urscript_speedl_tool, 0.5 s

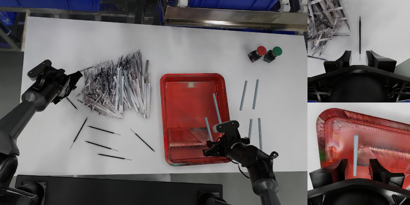R 338 801 44, -9 96 26, -96 -2 -26, 39. L -210 814 215, -14 98 13, -73 -2 -68, 32. Camera 863, 13 97 22, 99 -14 0

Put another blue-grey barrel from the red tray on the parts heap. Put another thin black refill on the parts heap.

speedl(in_tool([0.004, -0.002, 0.006, 0.01, -0.01, 0.02]), a=5) # right
rq_move(135) # right
speedl(in_tool([0.002, 0.000, 0.003, 0.01, 0.00, 0.00]), a=5) # left
rq_move(160) # left
